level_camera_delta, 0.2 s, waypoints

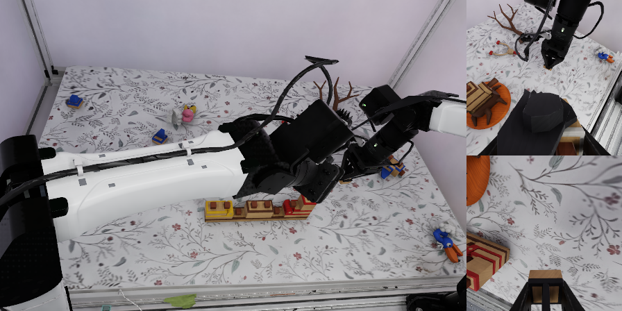R 378 607 469, -27 96 -3, 90 26 36, 30. L 219 445 353, 58 63 51, 70 -8 -71, 63. Camera 699, 12 77 63, 99 -15 0

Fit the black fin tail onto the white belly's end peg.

R455449480488514527488 L490508501516507526487
